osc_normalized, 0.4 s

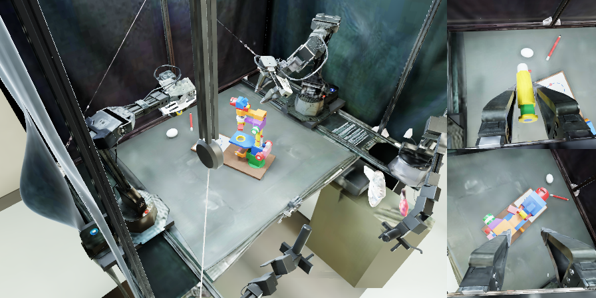R -41 -67 326, 41 50 -76, 89 -40 22, 45. L 179 163 238, 57 -5 -82, -1 -100 6, 23. Camera -682 661 1017, 54 -46 -71, -66 -75 0

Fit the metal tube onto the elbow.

[0.002, -0.005, 0.004, -0.001, 0.003, -0.008, -0.49, -0.027, -0.040, 0.290, -0.048, 0.094, -0.305, 1.00]
